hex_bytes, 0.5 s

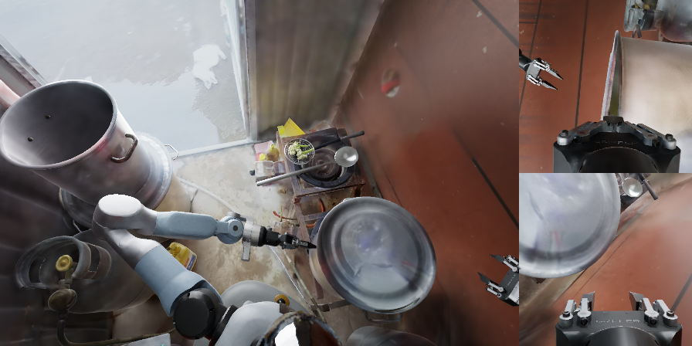R 572 681 78, 21 85 48, 43 -52 74, 50. L 187 881 159, 98 0 -19, 0 100 0, 0. Camera 1155, 0 90 44, 100 0 0

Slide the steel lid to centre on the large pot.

8008008008008008008357F07FC7B080580B7FEAE7
